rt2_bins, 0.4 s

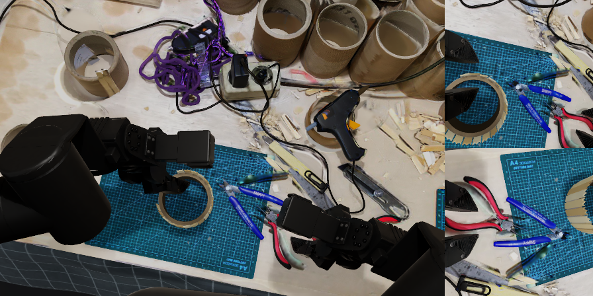R 218 -108 25, 6 30 -95, 98 -20 0, 32. L 272 117 51, 5 -34 -94, -99 -15 0, 37. Camera 158 24 851, 20 4 -98, 18 -98 0

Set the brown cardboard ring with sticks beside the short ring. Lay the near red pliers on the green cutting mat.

0 128 130 123 128 128 130 204 129 125 120 128 127 128 210
